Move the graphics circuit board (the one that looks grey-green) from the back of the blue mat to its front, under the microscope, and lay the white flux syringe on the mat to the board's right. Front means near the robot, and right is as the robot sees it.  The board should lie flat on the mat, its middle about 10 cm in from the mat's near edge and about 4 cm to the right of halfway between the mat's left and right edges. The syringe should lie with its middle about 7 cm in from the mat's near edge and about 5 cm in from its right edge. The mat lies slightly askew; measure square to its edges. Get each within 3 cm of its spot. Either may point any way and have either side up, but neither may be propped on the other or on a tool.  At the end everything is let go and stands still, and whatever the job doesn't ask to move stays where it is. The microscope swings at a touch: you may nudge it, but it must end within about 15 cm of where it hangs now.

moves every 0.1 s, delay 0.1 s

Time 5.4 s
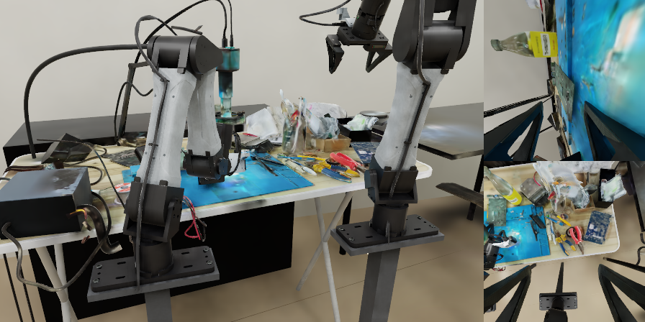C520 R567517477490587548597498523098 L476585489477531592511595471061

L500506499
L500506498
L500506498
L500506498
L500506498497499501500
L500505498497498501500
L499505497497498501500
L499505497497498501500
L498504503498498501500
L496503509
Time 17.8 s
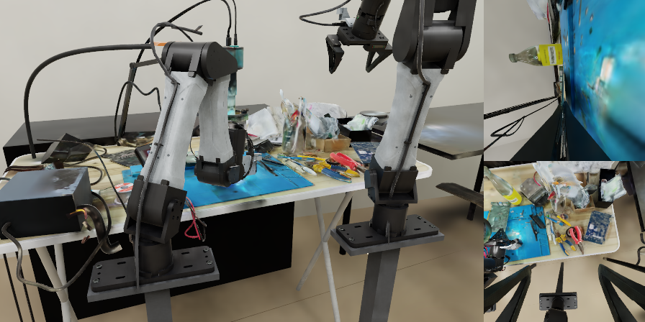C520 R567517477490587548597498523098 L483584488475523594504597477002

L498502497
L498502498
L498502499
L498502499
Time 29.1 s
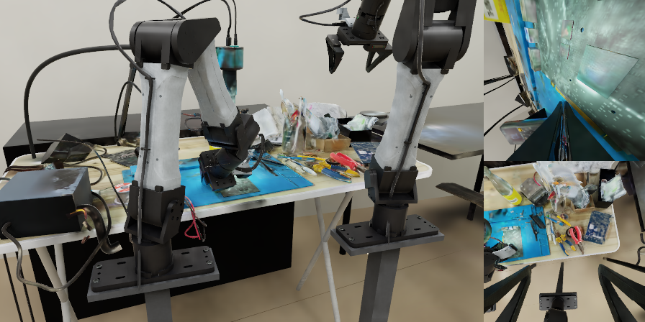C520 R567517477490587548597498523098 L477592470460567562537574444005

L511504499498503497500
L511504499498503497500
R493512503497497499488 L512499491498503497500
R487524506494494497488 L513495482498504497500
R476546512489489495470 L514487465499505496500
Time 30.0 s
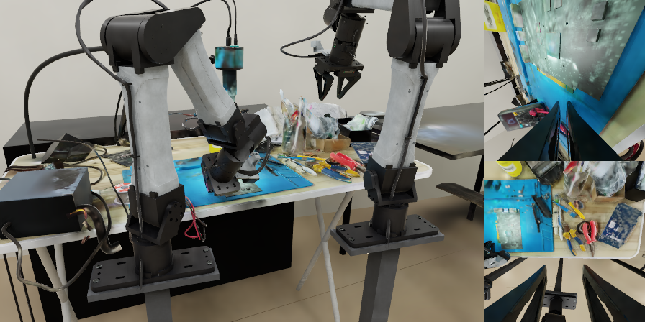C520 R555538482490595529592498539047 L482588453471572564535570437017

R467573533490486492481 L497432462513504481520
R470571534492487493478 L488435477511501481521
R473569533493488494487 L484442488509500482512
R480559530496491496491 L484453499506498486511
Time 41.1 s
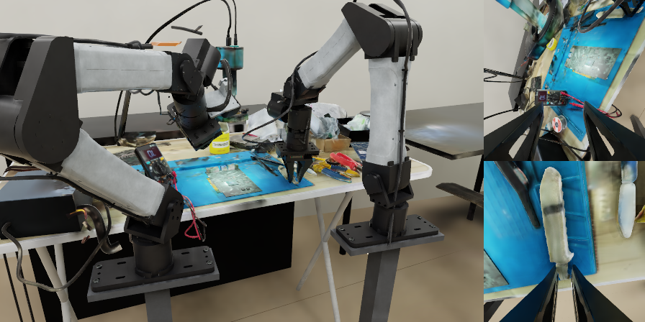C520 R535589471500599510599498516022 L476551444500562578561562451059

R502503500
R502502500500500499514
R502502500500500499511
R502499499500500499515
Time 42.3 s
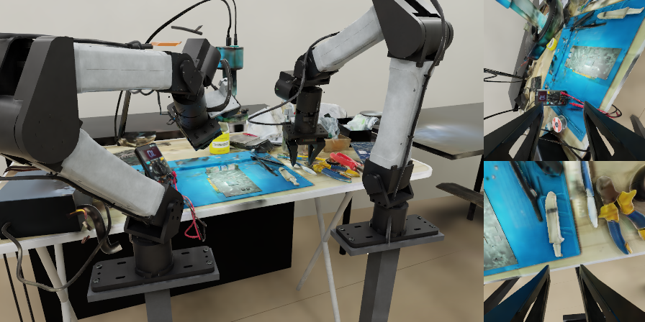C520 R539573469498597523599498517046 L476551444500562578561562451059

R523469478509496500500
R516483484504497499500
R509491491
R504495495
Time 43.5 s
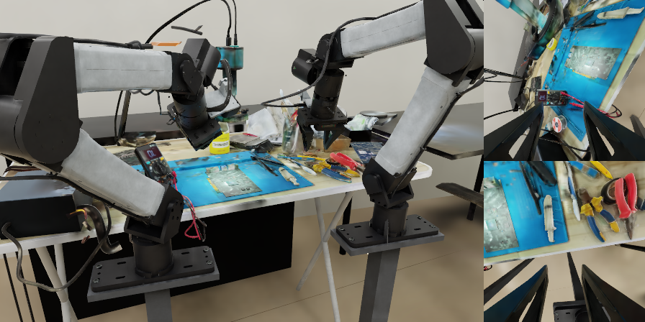C520 R546563462497595532598496521050 L476551444500562578561562451059

R498498500
R498499500
R498499500
R498499501
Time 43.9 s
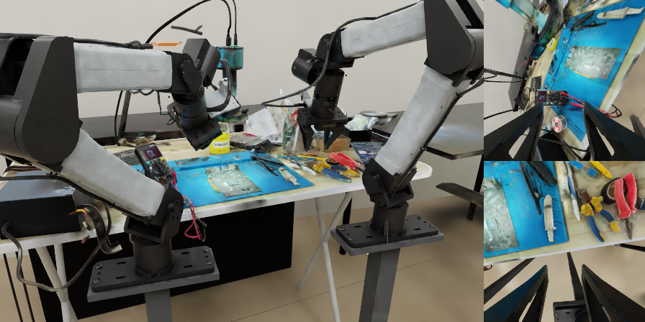C520 R546563462497595532598496521050 L476551444500562578561562451059

R498499501
R499499501
hold
hold
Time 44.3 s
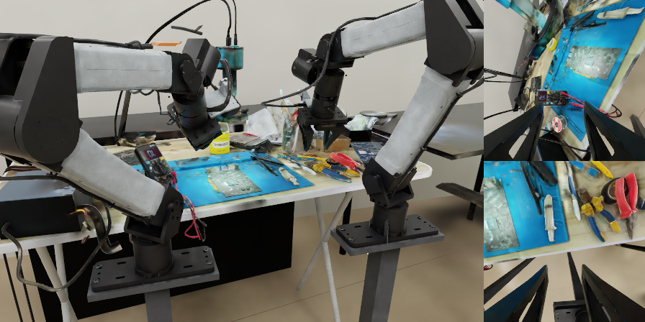C520 R546563461497595532598497521050 L476551444500562578561562451059

hold
hold
hold
hold
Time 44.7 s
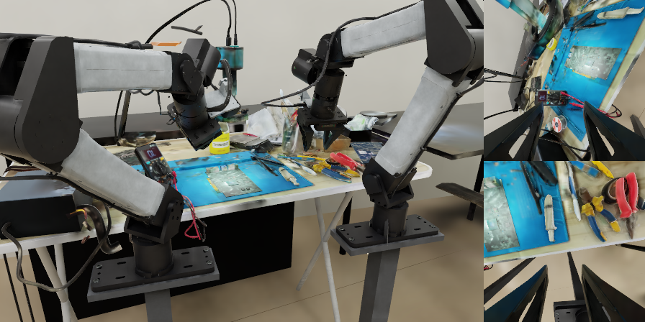C520 R546563461496595531598497521050 L476551444500562578561562451059

hold
hold
hold
hold
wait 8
done
